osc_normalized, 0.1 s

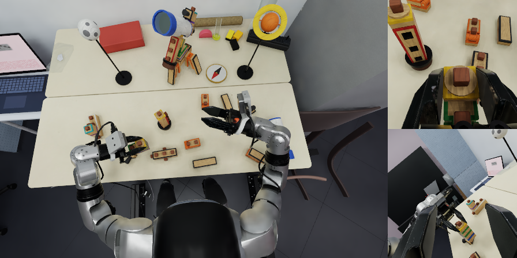R 299 -41 263, 27 95 16, 79 -12 -60, 48. L 253 177 131, 28 -80 -52, -94 -34 1, 31. Camera 138 0 703, 27 -1 -96, -5 -100 0

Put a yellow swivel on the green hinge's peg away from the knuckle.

[0.000, 0.000, 0.000, 0.000, 0.000, 0.000, -0.16, -0.034, -0.057, -0.034, 0.001, -0.004, -0.075, 0.52]
